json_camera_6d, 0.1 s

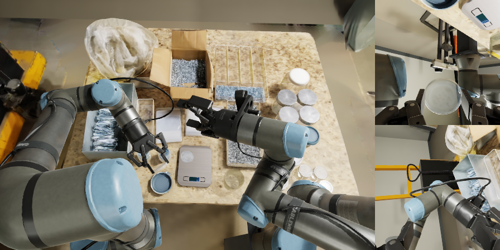R -13 -35 684, -84 -24 48, 28 56 78, 88. L -95 140 819, 55 83 3, 78 -53 33, 55. Camera 1003, 1 -45 -89
{"right": {"position": [-0.013, -0.035, 0.684], "rotation": [0.457, -0.792, 0.405, 0.282, 0.561, 0.778], "gripper": 0.088}, "left": {"position": [-0.095, 0.140, 0.819], "rotation": [-0.290, 0.152, 0.945, 0.783, -0.529, 0.326], "gripper": 0.055}}

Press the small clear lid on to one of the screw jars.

{"right": {"position": [-0.013, -0.035, 0.684], "rotation": [0.457, -0.792, 0.405, 0.283, 0.560, 0.778], "gripper": 0.087}, "left": {"position": [-0.112, 0.157, 0.863], "rotation": [-0.451, -0.053, 0.891, 0.791, -0.487, 0.371], "gripper": 0.015}}
